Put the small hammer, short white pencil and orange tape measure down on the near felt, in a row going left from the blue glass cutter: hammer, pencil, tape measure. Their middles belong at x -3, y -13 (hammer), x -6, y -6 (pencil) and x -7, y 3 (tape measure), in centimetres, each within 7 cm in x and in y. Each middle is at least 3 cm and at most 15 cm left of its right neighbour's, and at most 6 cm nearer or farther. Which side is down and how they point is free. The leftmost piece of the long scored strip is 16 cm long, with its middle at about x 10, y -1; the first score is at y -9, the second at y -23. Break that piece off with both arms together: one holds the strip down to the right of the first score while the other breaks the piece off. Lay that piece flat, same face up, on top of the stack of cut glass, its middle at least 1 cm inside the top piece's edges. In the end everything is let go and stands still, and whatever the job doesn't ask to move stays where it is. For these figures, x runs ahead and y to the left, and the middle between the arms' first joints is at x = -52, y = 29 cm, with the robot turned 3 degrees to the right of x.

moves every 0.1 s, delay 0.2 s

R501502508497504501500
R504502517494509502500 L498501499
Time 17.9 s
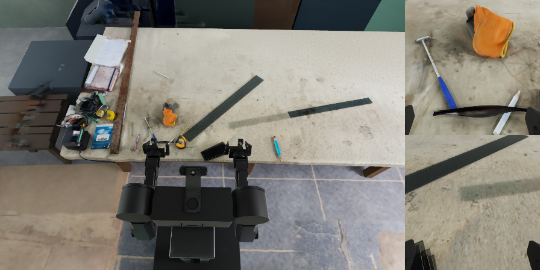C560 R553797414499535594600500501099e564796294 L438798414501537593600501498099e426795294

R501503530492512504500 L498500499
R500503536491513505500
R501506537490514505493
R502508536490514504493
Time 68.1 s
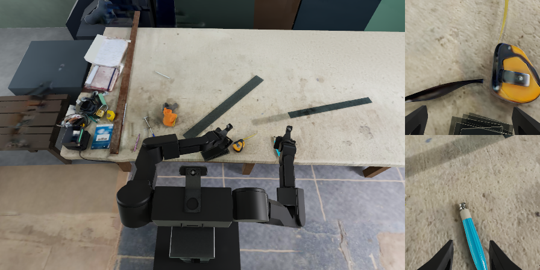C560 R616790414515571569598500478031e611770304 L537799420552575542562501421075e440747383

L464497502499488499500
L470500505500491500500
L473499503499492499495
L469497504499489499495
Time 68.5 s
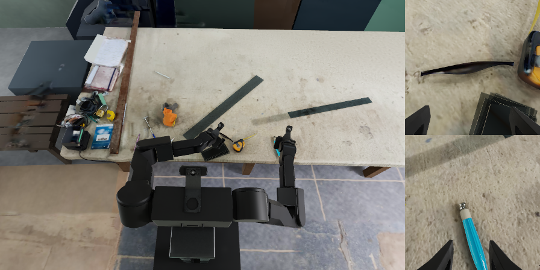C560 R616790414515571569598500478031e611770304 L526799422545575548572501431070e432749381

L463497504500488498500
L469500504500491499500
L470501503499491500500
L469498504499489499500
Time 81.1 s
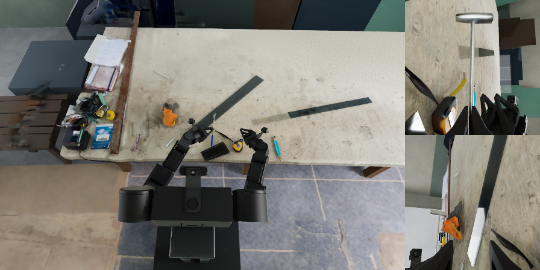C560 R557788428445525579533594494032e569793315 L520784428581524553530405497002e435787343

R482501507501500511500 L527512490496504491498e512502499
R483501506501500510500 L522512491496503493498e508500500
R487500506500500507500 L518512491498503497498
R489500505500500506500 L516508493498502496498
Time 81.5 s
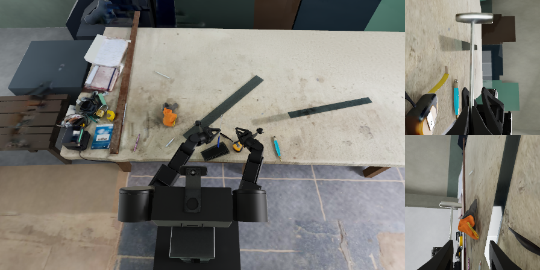C560 R551788429441515580521598496032e563795316 L529785426586513550517402496002e440788342

R489499504501500506500 L517505492498502495498
R489500504500500506500 L518505492497503496498e504499503
R489501504500499506500 L516506492497502496498e501497505
R490499504500499505500 L514506493499503498498
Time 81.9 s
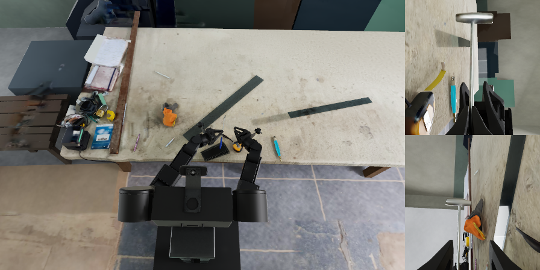C560 R549788430441512580516599497032e560795317 L533786425587509548513401496002e442788342

R491500505500500505500 L510505496499502498498
R490499504501500505500 L508505498499501498498
R491500504500500505500 L508504497
R493500503500500503500 L507503496e500498503
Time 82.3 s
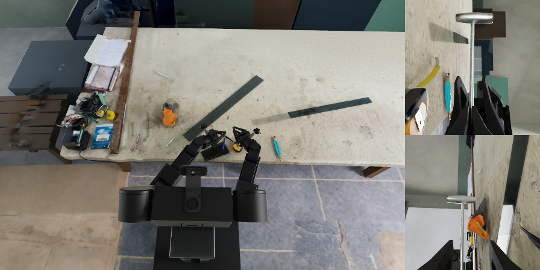C560 R547788431440509580513599498032e559795317 L536787424588506547509401496002e442787344

R495499503 L507501496e500498503
R495499503 L507501496
R495499503 L503502498
R495499503 L503503498
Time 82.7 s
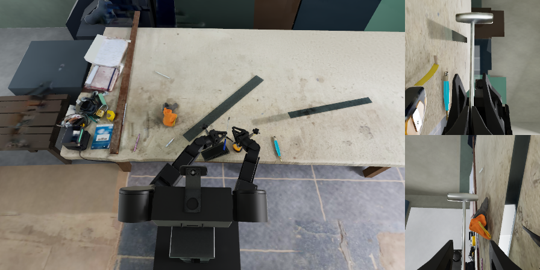C560 R546788431440509579511599498032e558795317 L538787424588505546508400497002e443787344

R496499502 L503502498
R498500501 L503502498
L502501498
hold
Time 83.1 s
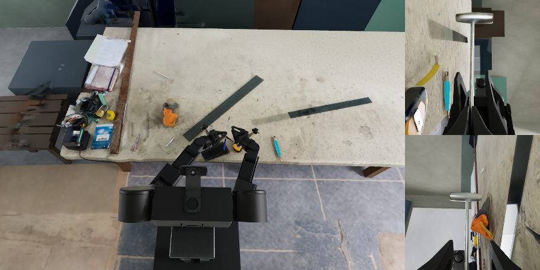C560 R545788431440508579510599498032e557795318 L538787424588506546508400497002e443787344

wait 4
R493500503500499500500
R488501504500498500500
R485501505500497500500
R488502503499497500500
R489502502499497499500
R488501502500497499500e506499502
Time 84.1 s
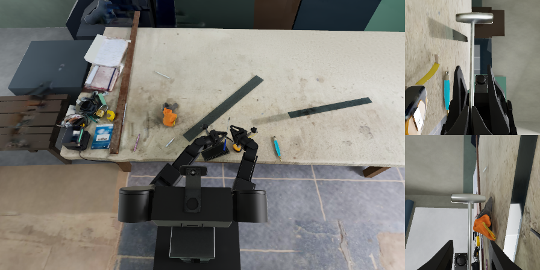C560 R543787433439506579508600499032e556795319 L538787423589506546508400497002e443787344

R487501502500497499500e507499503
R488503502499496498500
R493502502500498498500
R495501502
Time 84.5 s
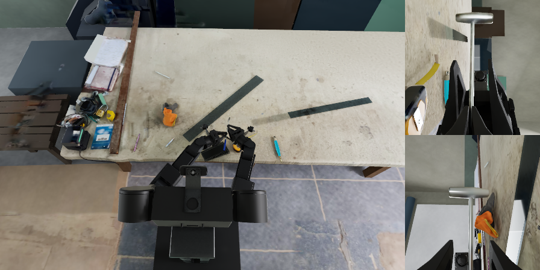C560 R539787434437506577507600499032e556795321 L538787423589506546508400497002e443787344

R497502501
R498502500
R498501500
R498501500
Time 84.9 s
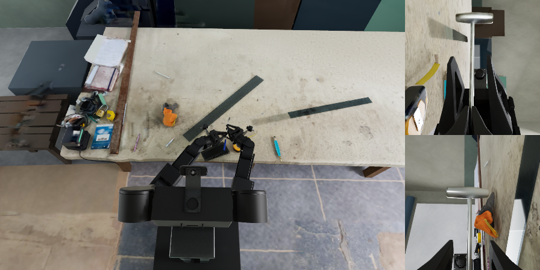C560 R538788435437506577507600499032e556795321 L538787423589506546508400497002e443787344

R498501500500498498468
R499501500499498498468
R501501500499499499482
R503499499
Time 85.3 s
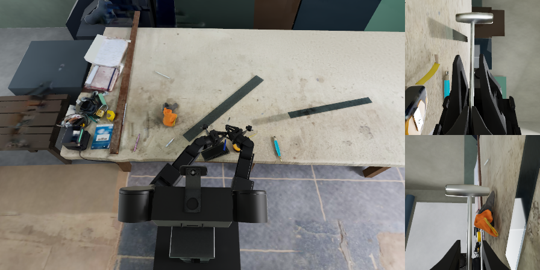C560 R536788435436506576507600499011e556795321 L538787423589506546508400497002e443787344

R503499499
R503500500
R503499500
R502499500
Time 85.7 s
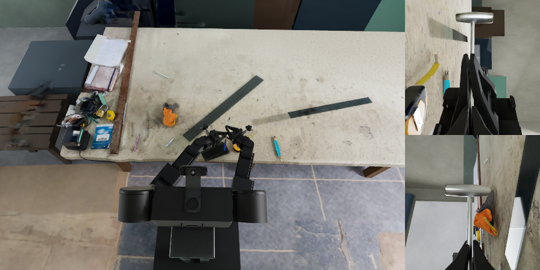C560 R536788435435506576508600499003e556795322 L538787423589506546508400497002e443787344

R502499500
R502499500
R502499500
R502499500
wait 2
L500500501500500500528
L500500500500500500528
L500500500500500500521
R497500500
R496500500
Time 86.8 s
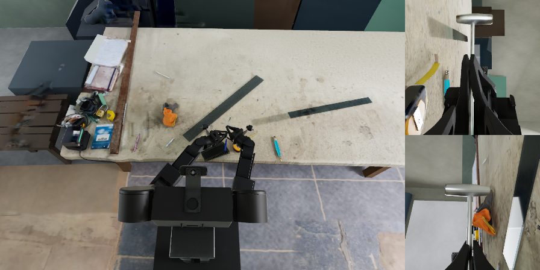C560 R537788435435507576509600499003e557794322 L538787423589506546508400497027e443787344

R496500500
R497500500
L491499502
R498500500 L483499504
R509500500 L470497508
R521500501 L458496511
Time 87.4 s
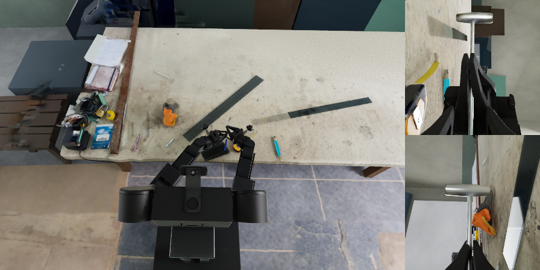C560 R537788435435507576509600499003e558794322 L538788423589506545508400497028e442787344

R523500502 L467494509e475496502
R527505502499502494497 L477496504503500504500e477495503
R523507500499501489497 L483498498505503509500
R526510499498501484497 L477497496508504513500
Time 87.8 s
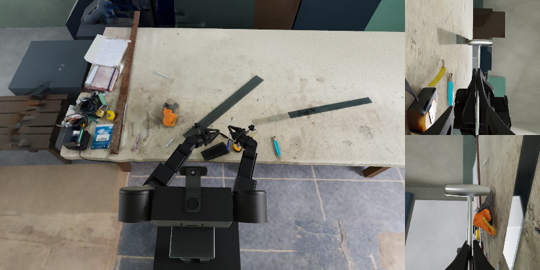C560 R541788435435507575509600498003e560794322 L526788426588507546508400499028e433786344

R528509498497500481497 L469497496509504515500
R528509498497499480497 L464498496510505517500
R528506497498499479497 L465498495510505517500
R529504497499499479497 L467497495510505517500
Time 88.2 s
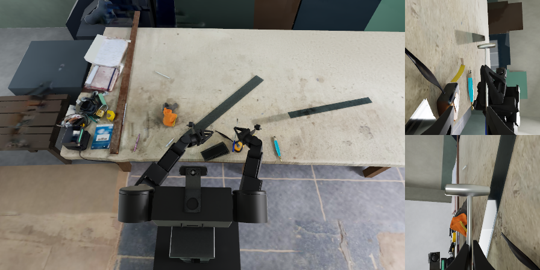C560 R551792434439523576529595494003e568792322 L515791425588520543526404491028e423783345

R528503497499498480497 L468497494510505517500
R528505497498499479497 L468498494509505517500
R528505498498499479497 L467498494509505517500
R526503498498498480497 L467499494509505517500
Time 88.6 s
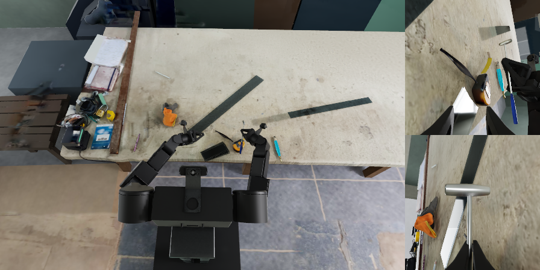C560 R562797433447543574554583491003e579789322 L502793423584536541547414478028e409777345

R528504498498499479497 L467500494509505517500
R528503499499499479497 L467500494509506518500
R527503498499499480497 L467499494509506518500
R528504498498499480497 L467499494509505517500
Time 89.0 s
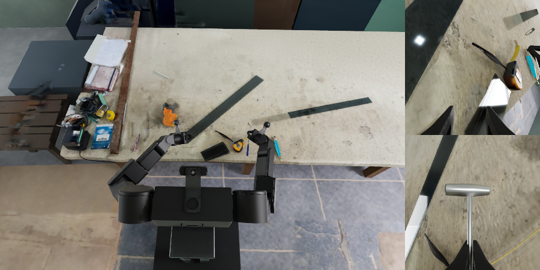C560 R572801432461559571575565488003e588785321 L488795421576551541564431467028e397770345

R529505498498499480497 L467500494509505517500
R529506499498499480497 L468501493508505517500
R529508499497499480497 L467500494508505517500
R530512498496499480497 L467500494508506517500
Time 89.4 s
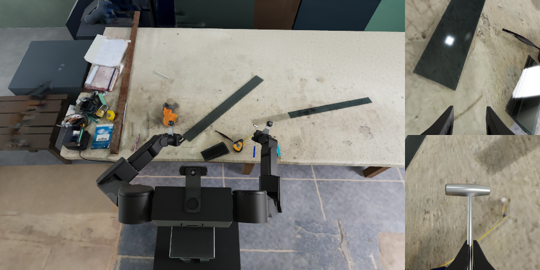C560 R583804431478569569590542487003e595780321 L474797419564563543576453456028e387762344

R531515497496500480497 L467501494508506517500
R531519496496500481497 L467503494508505517500
R529521497496500482497 L467504493508505517500
R522523497496500488497 L471509493506505515500
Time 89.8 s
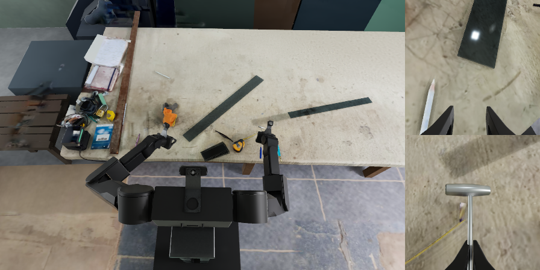C560 R593808431497575566598515487003e600776322 L460799418551572547582477447028e379755342

R514522497497500494497 L474513494506504513500
R509519497498500497497 L486509497503502507500
R507517497 L495505496
R505512497 L500501498
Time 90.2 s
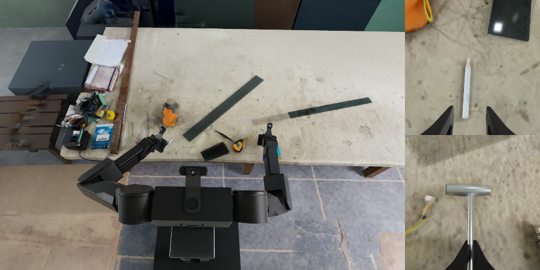C560 R598814431507576565599502487003e602775322 L449802416540576552581498442028e375750339

R503508497 L501501498
R503506497 L501501498
R503506497 L501501497
R503506497498501499521 L501501498
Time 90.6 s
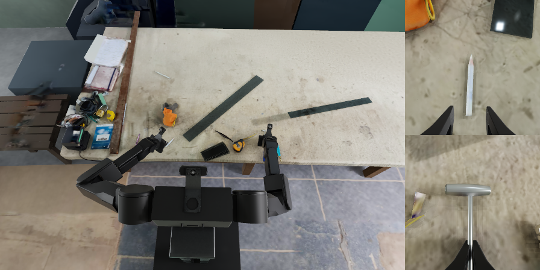C560 R599816431508576565599501487003e602775322 L448803416539576552581499441028e374749339

R503506498498501499521
R501506498499500500518
R501506497
R502506496
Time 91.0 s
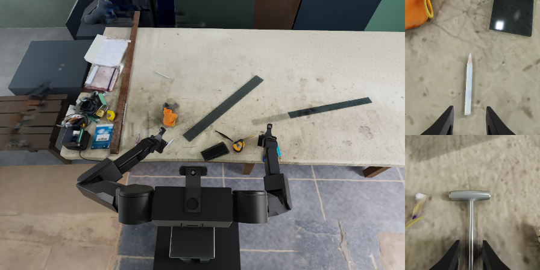C560 R599816431508576565599500488021e602775323 L448803416539576552581499441028e374749339

R502505497
R502504498
R503504498
R502505497
R503492497
R503478497
R502465499
R502458503503499499500
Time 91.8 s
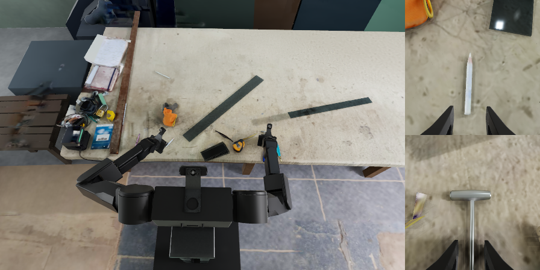C560 R599816430508577563599500488023e602775323 L448803416539576552581499441028e374749339

R500459504504499500500
R501462505505500500500
R501469506505500500500
R501472505505500500500
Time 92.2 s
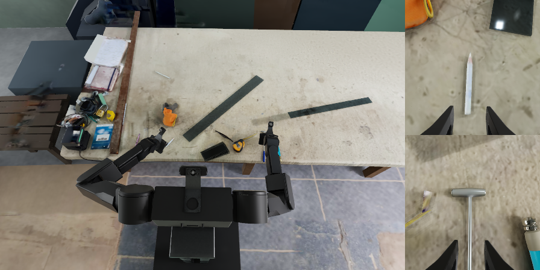C560 R599809429508580560599499488023e604773322 L448803416539576552581499441028e374749339

R502473504504500500500
R502472504504499500500
R502472505505500500500
R502473505505500500500
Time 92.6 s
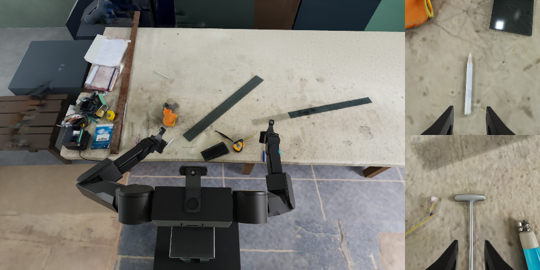C560 R599806429508579560599499487023e604772323 L448803416539576552581499441028e374749339

R501475504504500500500
R502475504504500499500
R502475504504500499500
R502479504504499500500
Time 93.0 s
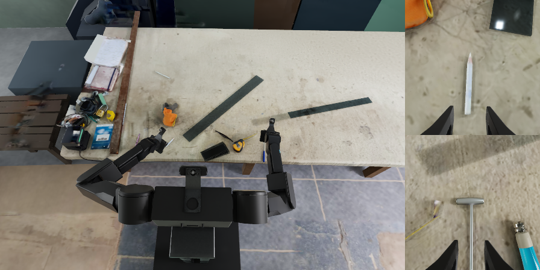C560 R599802429508579561599500487023e605771323 L448803416539576552581499441028e374749339

R502481504504499500500
R502483503504500500500
R502484503504500500500
R502484503504500500500
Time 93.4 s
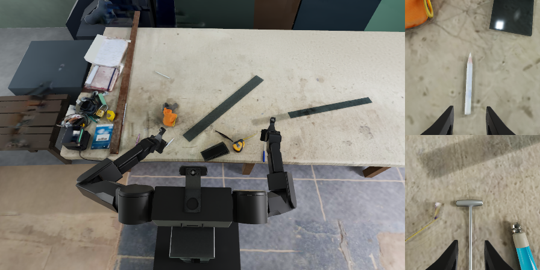C560 R599800429508579561599500487023e606771323 L448803416539576552581499441028e374749339

R502484503504500500500
R501487502
R500493501
R500496501
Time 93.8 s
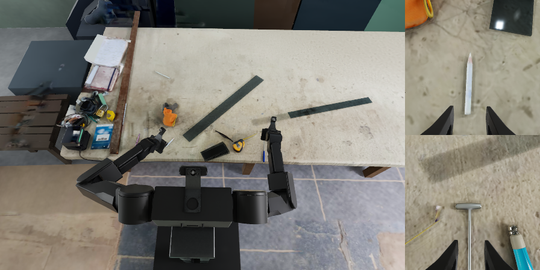C560 R600798430508578562599500487023e606771323 L448803416539576552581499441028e374749339

hold
hold
hold
hold
